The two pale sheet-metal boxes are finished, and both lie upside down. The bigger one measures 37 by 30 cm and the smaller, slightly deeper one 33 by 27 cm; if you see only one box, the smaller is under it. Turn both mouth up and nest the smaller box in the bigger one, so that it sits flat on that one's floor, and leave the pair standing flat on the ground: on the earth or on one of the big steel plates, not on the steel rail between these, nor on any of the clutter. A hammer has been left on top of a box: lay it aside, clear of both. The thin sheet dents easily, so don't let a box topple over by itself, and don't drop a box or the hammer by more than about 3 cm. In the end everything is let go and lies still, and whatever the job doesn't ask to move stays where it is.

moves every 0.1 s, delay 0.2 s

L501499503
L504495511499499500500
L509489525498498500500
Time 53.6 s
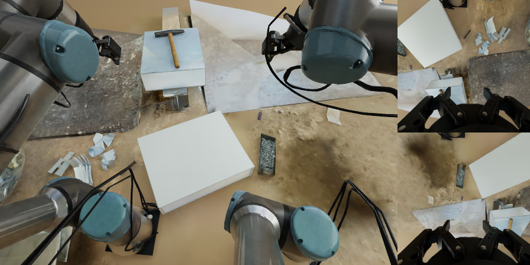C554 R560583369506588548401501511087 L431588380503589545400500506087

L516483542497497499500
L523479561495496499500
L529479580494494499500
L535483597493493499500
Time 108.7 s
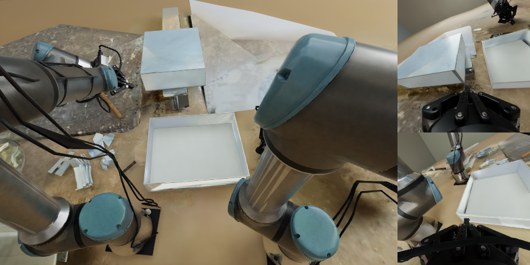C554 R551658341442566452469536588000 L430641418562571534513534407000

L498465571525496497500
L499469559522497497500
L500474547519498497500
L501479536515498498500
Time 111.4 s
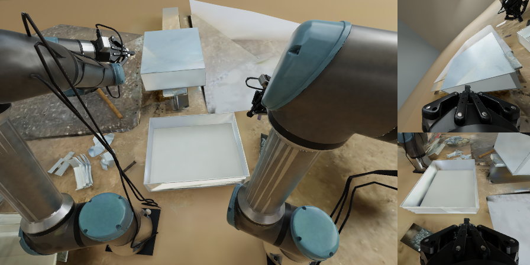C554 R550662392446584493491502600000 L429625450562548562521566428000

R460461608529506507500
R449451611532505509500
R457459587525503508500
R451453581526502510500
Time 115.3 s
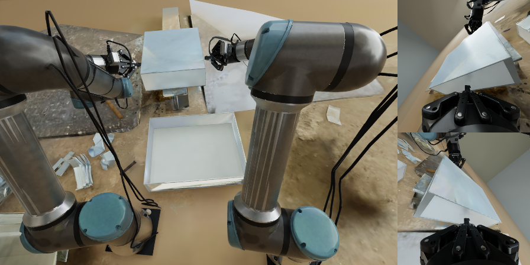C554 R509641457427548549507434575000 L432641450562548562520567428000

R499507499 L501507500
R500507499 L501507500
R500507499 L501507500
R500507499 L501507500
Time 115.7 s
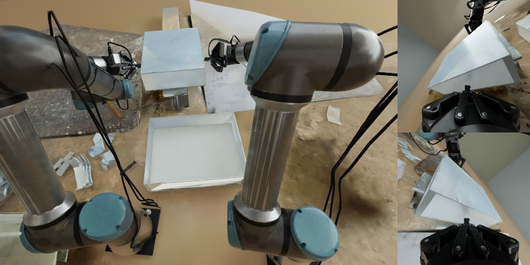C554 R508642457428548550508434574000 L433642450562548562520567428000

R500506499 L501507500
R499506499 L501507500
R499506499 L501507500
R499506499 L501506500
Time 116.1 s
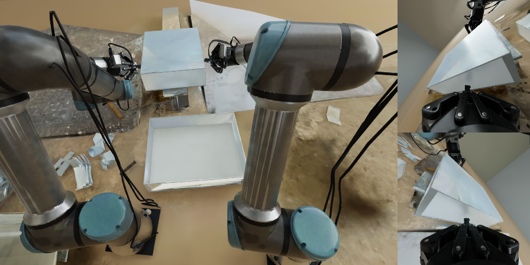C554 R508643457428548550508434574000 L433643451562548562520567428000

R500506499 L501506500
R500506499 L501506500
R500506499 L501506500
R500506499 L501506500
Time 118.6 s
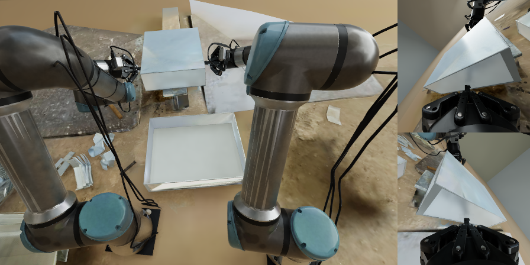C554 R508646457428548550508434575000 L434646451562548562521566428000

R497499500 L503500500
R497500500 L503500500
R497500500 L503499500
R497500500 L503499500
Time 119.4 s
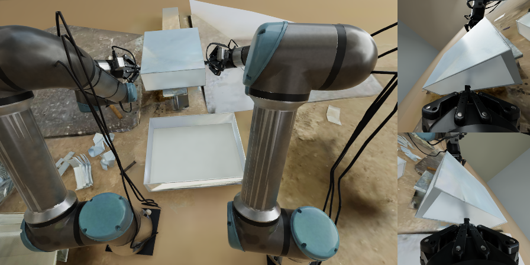C554 R506646457428548550508434575000 L435647451562548562521566428000

R496500500 L504499500
R500500500 L500500500
hold
R501500500 L499500500
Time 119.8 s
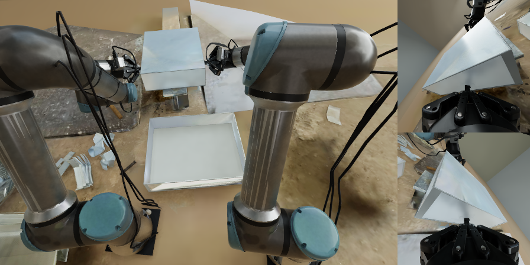C554 R506646457428548550508434575000 L435647451562548562521566428000

R502500500 L498500500
hold
L498499500
L498499500
hold
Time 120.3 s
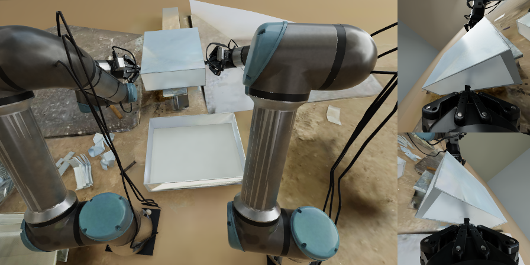C554 R506646457428548550508434575000 L435647451562548562521566428000

hold
R500500500 L500499501
R498500500 L501499501
R497500500 L502499501
R496501501 L502499501
R496501501 L503499501
R496502501 L503500501
R496500500 L502498500
R496498499 L502496499
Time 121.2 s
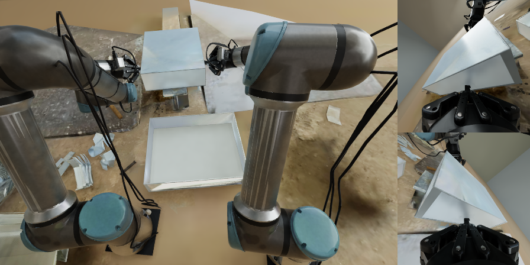C554 R506646457428548550508434575000 L435647451562548562521566428000

R496492495 L503490495
R496486492 L503484491
R497477486501500500500 L504475486501500500500
R497470482 L505469482
R497465478 L505463479
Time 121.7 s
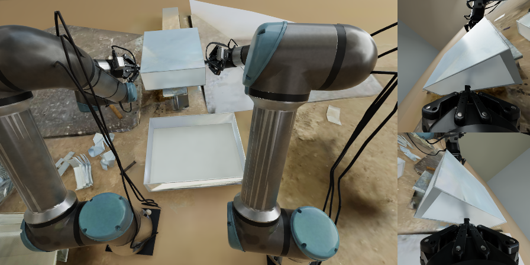C554 R506645457428548550508434575000 L435645450562548562521566428000

R498461476502500500500 L506460476502500500500
R498459474 L506459475
R498458473 L506458474
R498458473502499501500 L506458474502501500500
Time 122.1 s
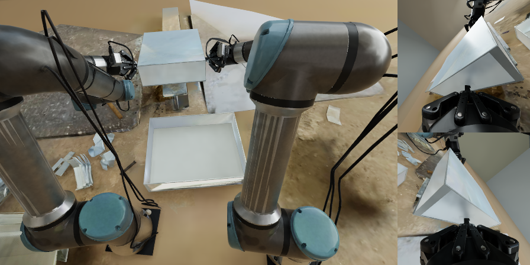C554 R506638452428548551508433574000 L435637446561548563521567429000

R498458473 L506457474
R498457473 L506457474502501500500
R497457473502499501500 L506457474
R497457472 L506457473502501500500
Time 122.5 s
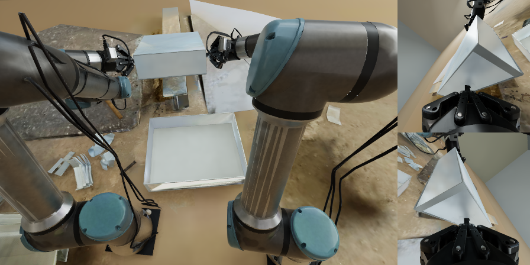C554 R507628447428547552508432573000 L436628440561547564521568430000

R497457472502499501500 L506457473
R497457472 L506457473502501500500
R497457472502499501500 L506457473502501500500
R497457472 L506457473503501499500
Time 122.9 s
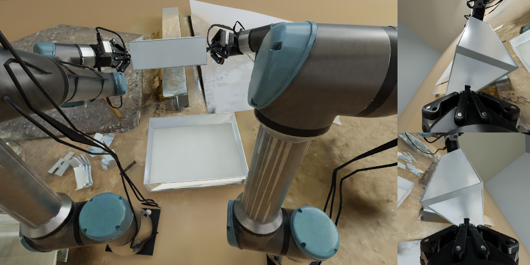C554 R507618441428546552508431572000 L436618434561547564521569430000

R497457472502499501500 L506457474
R497457472 L506457474
R498457472 L506455473
R499457474499499500500 L508446468499501499500
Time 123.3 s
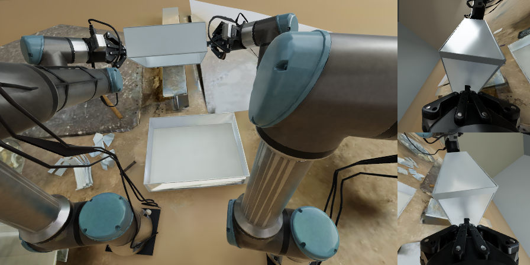C554 R508608435428545553509430571000 L436609428561546565521570431000

R498457474496499500500 L508446469497501499500
R498460478490499499500 L506453475490501499500
R497461482485499499500 L505457481485501498500
R496471489479499498500 L504469489479501497500
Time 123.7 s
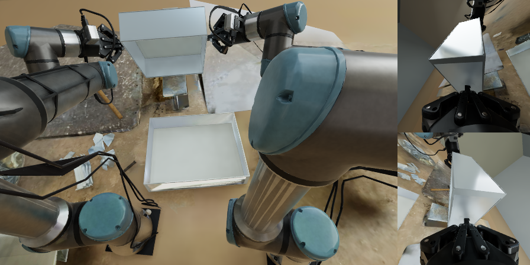C554 R508599429428546552509431572000 L437599422561546564521569431000

R496480496474499498500 L504480497474501497500
R495484500468499497500 L503483501468501496500
R494487502464499496500 L503486503464500496500
R494493504464499496500 L503491505465500496500
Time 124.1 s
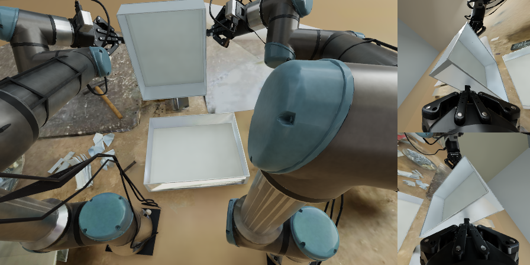C554 R508594427428552546508440580000 L437593420562553558522560423000

R493498506465499497500 L503496507466500496500
R493501509466499497500 L502499510466500496500
R493504511466500497500 L502502513467501496500
R492507514472500498500 L502505515473501497500
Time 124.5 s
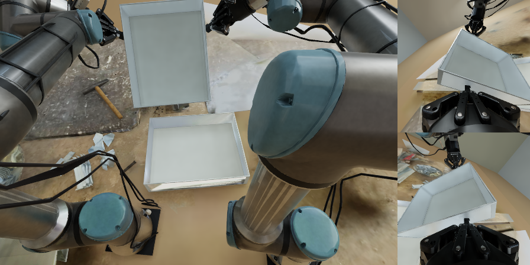C554 R508592429430566528506466594000 L437591422563566541523534409000

R492509515478500498500 L502507517479501497500
R492511517484499499500 L502509518484501498500
R493511517488499499500 L502509519488501498500
R493511518492499500500 L502509520491501498500
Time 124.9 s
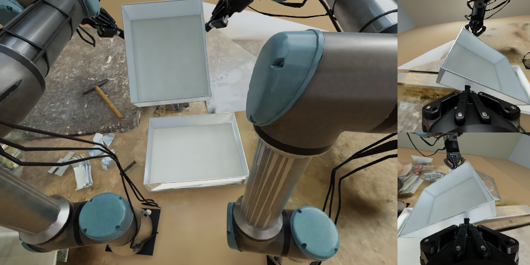C554 R508593433432572512506490599000 L436592425565573524524511403000

R493510519494499500500 L502509521494501499500
R492511522495499500500 L501508522496500499500
R492510522495499500500 L501508521
R492510521 L501507522
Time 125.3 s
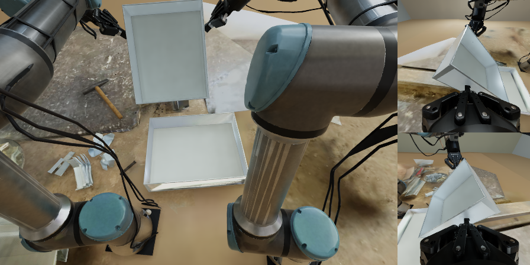C554 R507596437432573506506497600000 L436595430565574517523502403000

R492509521 L501507522
R492508521499500500500 L501506523
R492508521 L501506523
R492507521501500500500 L501505523
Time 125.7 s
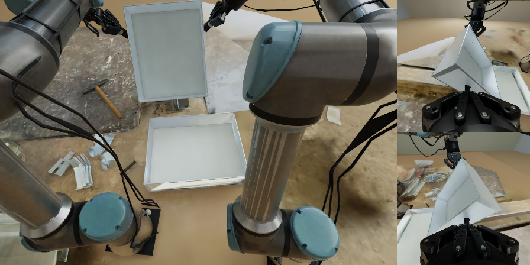C554 R507598442432573504506500600000 L436597435565574516524500403000

R492507522 L501505524501501500500
R492507522502499501500 L501505524502501500500
R492506522503499501500 L501505524
R492506522504499501500 L502505524505501500500
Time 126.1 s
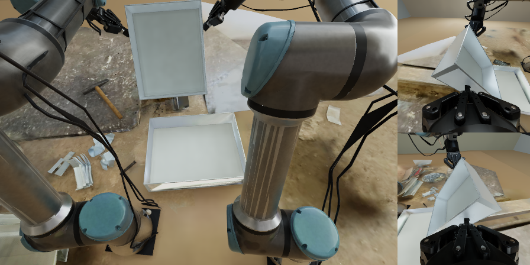C554 R506600448432573504506500600000 L435599440565574516524500403000

R492506522506500501500 L502506524506501500500
R492507523507500501500 L502506524508501500500
R492507522508500501500 L502506524508501500500
R492508522509499502500 L501506524509500500500
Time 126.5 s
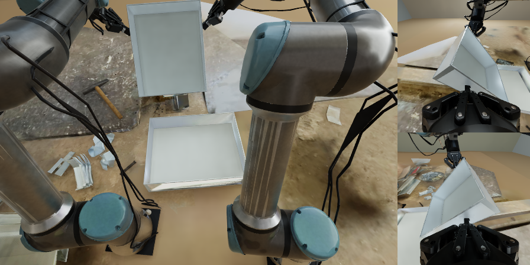C554 R506602453432573506506497600000 L434601446565574518524503403000

R492510522510499502500 L501507523510500500500
R492511522511499502500 L501508523511500500500
R492510521511499502500 L501508522511500501500
R492510521511499502500 L501509522511501501500
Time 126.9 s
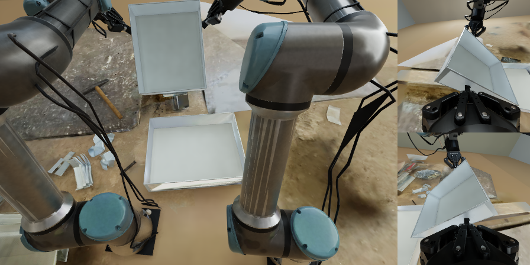C554 R505604459432572512506489599000 L434602451565573524523511403000

R492511520511499502500 L501510522511501501500
R492512520511500502500 L501511522512501501500
R492512520511500502500 L501511522512501501500
R492512520511500502500 L501511521512501501500
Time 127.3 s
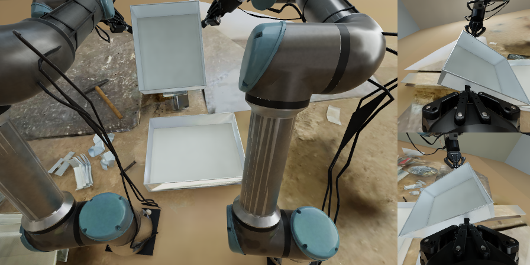C554 R505606465431570519506480598000 L433605457564571530523520405000

R492513520511499501500 L502511521512500501500
R492513520512499501500 L501512521512500501500
R492513519511499501500 L501512521512500500500
R492514519512499502500 L502513520512500500500
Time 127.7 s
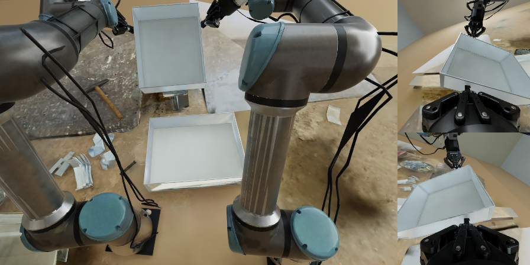C554 R504609470430567525507471595000 L433607462563568537523529407000

R492515518512499502500 L502513520512501500500
R492516518512499502500 L502514520512501501500
R492515517512499502500 L502513519512501501500
R492516517512499502500 L502514518512501501500
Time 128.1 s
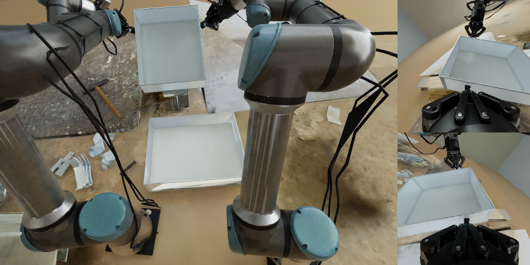C554 R504612475430564532506461592000 L432611467563564544523539411000

R492517516512500502500 L502515518513501501500
R492517516513500502500 L502516517513501501500
R492517515512500502500 L502516517513501501500
R492518514513499502500 L502517516513501501500
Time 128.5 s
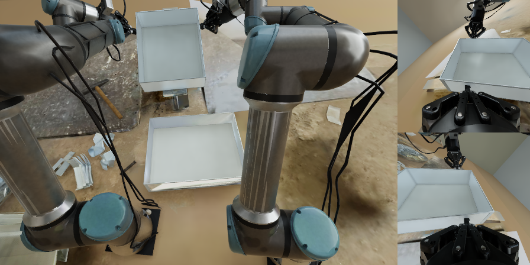C554 R503616480429560538507452588000 L432614472562560550522548415000

R492519514513499502500 L502518515513501501500
R492520513513499502500 L502518515513501501500
R492519513513499502500 L502518514513501501500
R492520512513499502500 L502519514513501501500
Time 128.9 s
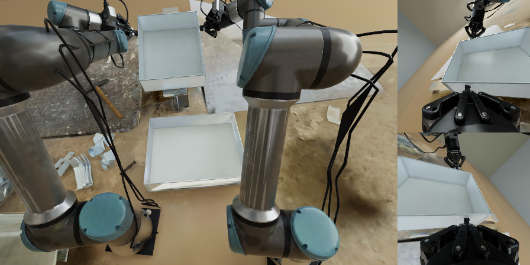C554 R503620484429554545508443582000 L432618476562555556522557421000

R492520512513499502500 L502519513513501501500
R492520511512499501500 L502519512513501501500
R493519510512499501500 L502518511512501501500
R493516507509499501500 L503514509510501500500
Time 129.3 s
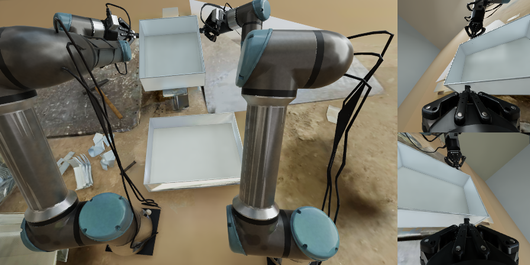C554 R503625488428548550508434575000 L431623479561549562521565427000

R493515506508499501500 L503513507508500500500
R493514505506499501500 L503513507507500500500
R493514505506499501500 L503513506506500500500
R493513505505499501500 L503513506506501500500
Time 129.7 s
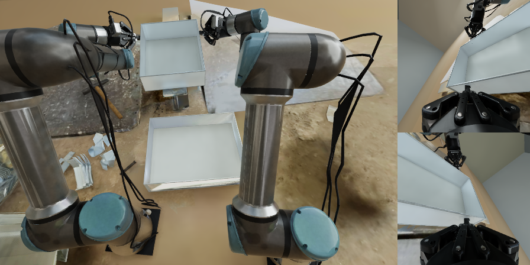C554 R502629490428544554508428569000 L431626482561544566520572433000

R493512505505499501500 L503512506505501500500
R493509504504499501500 L503509505504501500500
R493509503504499501500 L503508504503501500500
R493508502503499501500 L503506504
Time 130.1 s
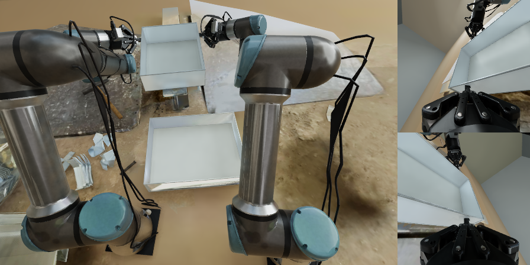C554 R502632492428541556509425566000 L431630483561541568520575437000

R493508502 L503506503502501500500
R493507501 L503506503
R493507501 L503506503
R493506501 L503505503502501500500
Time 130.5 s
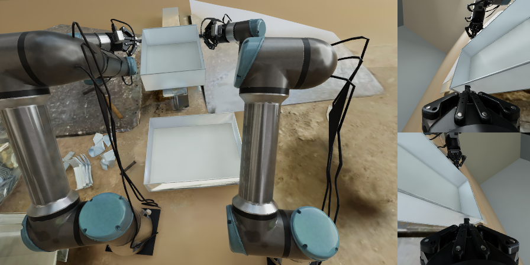C554 R502634493428539557509424564000 L431632484561540569520576438000

R493505501 L503504503
R493504501 L503503502
R493504500501499500500 L504503502
R493504500 L504503501
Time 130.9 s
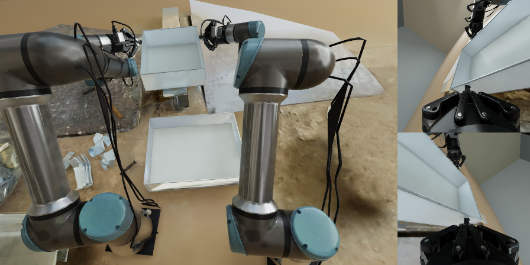C554 R502636494428539557509423564000 L431633485561539569520577439000

R493504500 L504502501
R493504500 L504502501
R493504500 L504502501
R493504500 L504502502
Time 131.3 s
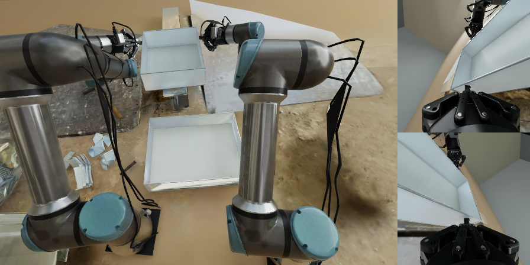C554 R502637494428539557509423563000 L431634485561539569520577439000

R493504500 L504503502501501500500
R493505500 L503503501
R493505500501499501500 L503503501
R493506499 L503504501
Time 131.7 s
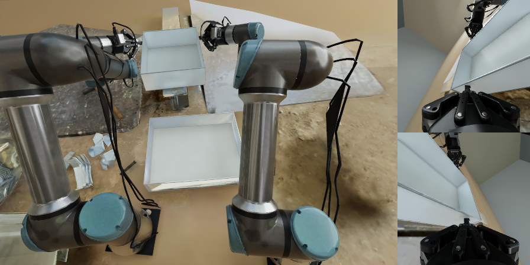C554 R502637495428538558509423563000 L431635486561538569520577440000

R493506499 L503504501
R493506499 L504504501
R493506499 L503503500
R493505499 L503502500
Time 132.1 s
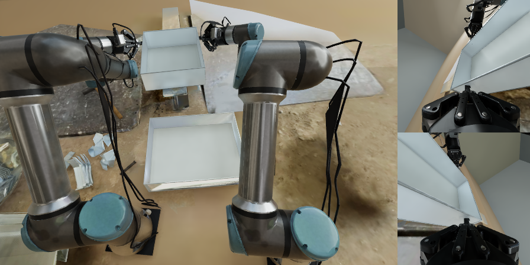C554 R502638495428538558509422562000 L430635486561538570520578440000

R493504498 L503502500
R500500500500500500500 L500500500
hold
R501500500 L499500500
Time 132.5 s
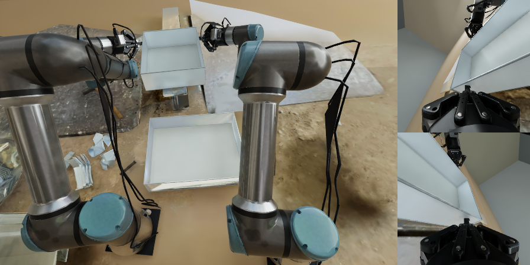C554 R502638495428537558509422562000 L430636486561538570520578440000

R502499500 L498499500
hold
hold
hold
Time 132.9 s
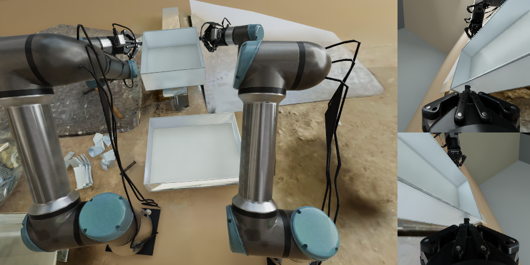C554 R502638495428537558509422562000 L430636486561538569519577440000

hold
hold
hold
hold
hold
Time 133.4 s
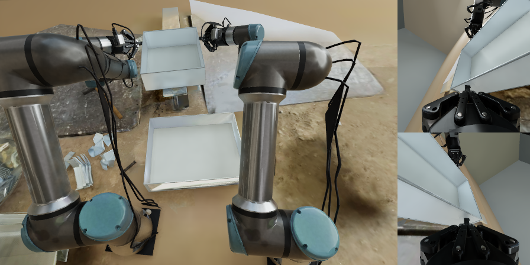C554 R502638495428538558509422562000 L430635486561538569519577440000

hold
hold
hold
R502496501500499499540 L499499500500499500540
R505490501500499498540 L497498499500499500540
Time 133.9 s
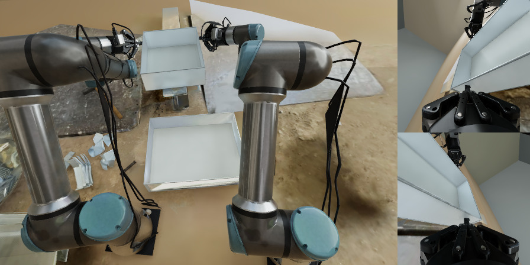C554 R502638495428537558509422562000 L430635486561538569519578440000

R507487501500498498540 L496497499500499500540
R510483501501498497540 L495496499500500500540
R511480501501497496529 L494494499500500500532
R512479501501497496515 L494494499500500500518
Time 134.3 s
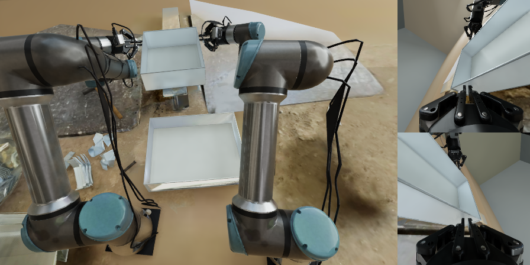C554 R503637495428538557508422562019 L430635486561538569520578440016

R512478501501496495500 L494493499
R513477501501496495500 L494492499
R513477501501496495500 L493493499
R510481501501497496500 L494494499
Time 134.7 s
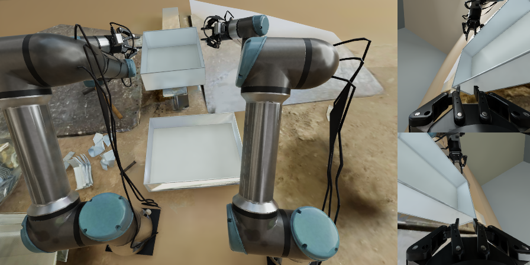C554 R505632495428541556503421562041 L428634486561538569520577440041

R508481497502493491500 L491491499
R506482493502490486500 L488488499
R503484489503486482500 L484485498
R500486486503484479500 L482483498
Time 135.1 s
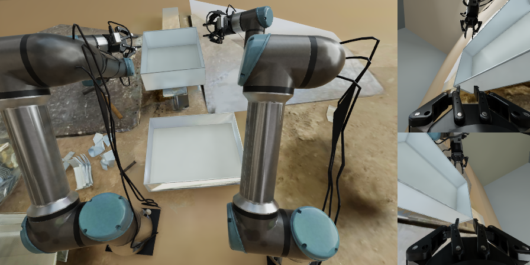C554 R508628495428544553497421561041 L427633486561538569520578440041

R499490487503486482500 L485486498
R496491486503486482500 L485485498
R496492486503485481500 L484485498
R497494488502488484500 L487487498
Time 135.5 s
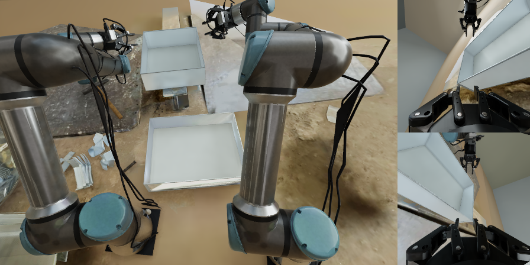C554 R508625492429554546478422558041 L423630485561538569520578440041

R496494487503487483500 L486487498
R496493486503486481500 L485486498
R497494488502488484500 L487488499
R496494487503487483500 L486487498
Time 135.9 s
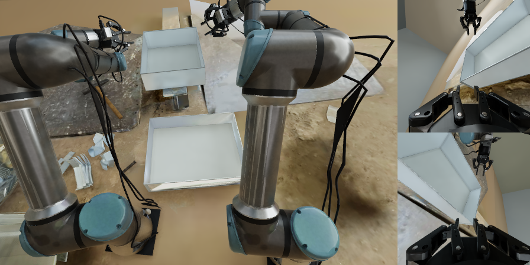C554 R507623489433563539461425554041 L419627485561538569520578440041

R496494487503486482500 L485486498
R497495489502488484500 L487487498
R497495488502486483500 L485486498
R497496487502485481500 L484485498
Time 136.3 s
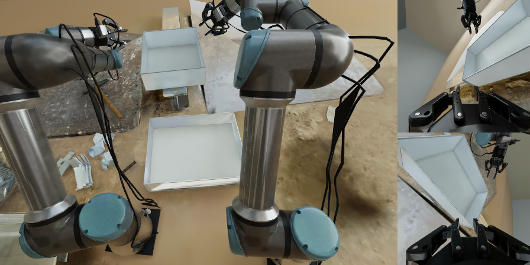C554 R506622486439572534445431547041 L416624485561538569520578440041

R497497489502488484500 L487487499
R497498488503487483500 L486487498
R497500488503486482500 L485486498
R497500490503488484500 L487488498
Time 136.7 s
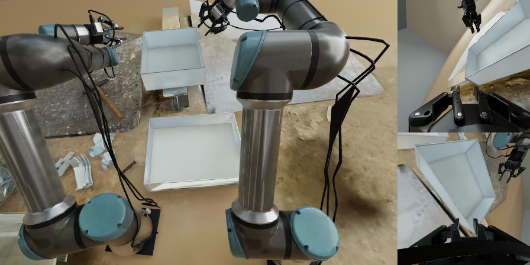C554 R505622483446580528431440539041 L413622484561538569520578440041

R497500489503487483500 L486487498
R497502488503486481500 L485486498
R497502490502488484500 L487487498
R497503490502487483500 L486487498
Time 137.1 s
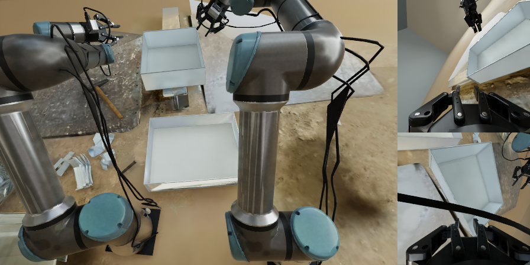C554 R505622480455586525419449530041 L409619484561538569520578440041

R497504490502487484500 L486487498
R498505491502488484500 L487487499
R498505491502488485500 L487487499
R498505492502489485500 L488488499
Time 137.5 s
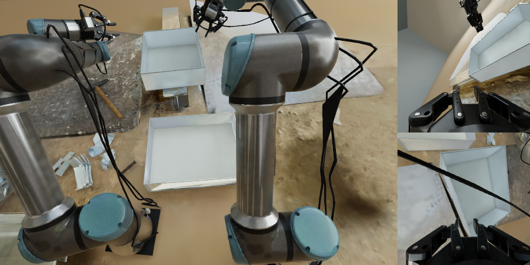C554 R504622477465591522410461520041 L406616484561538569520578440041

R498505492501489486500 L488489498
R498504493501490487500 L489490498
R498504494501491488500 L490490498
R498504494501492489500 L491491499
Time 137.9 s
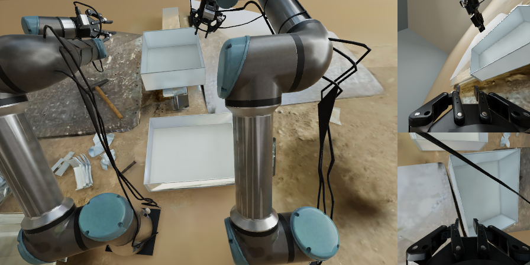C554 R503623475475595521405472511041 L403614484561538569520578440041

R498504495501492490500 L492491499
R498504495501493491500 L493492499
R499504496501493492500 L493492499
R499503496501494492500 L494493499
